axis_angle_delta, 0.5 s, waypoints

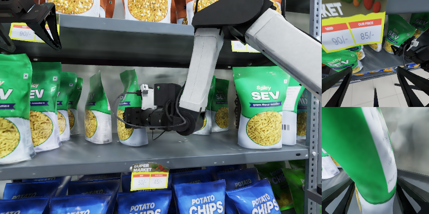R 405 72 109, 88 48 1, 48 -88 0, 82. L 199 277 277, 83 -15 -54, -18 -98 0, 97. Camera -150 64 156, 99 -16 -3, -16 -99 0

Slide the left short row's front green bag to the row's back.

right position: 10.7 2.6 0.6; rotation: 0.12 -0.28 0.95 9.9; gripper: 7.6
left position: 0.0 0.0 0.0; rotation: -0.38 -0.54 -0.75 0.1; gripper: 9.8
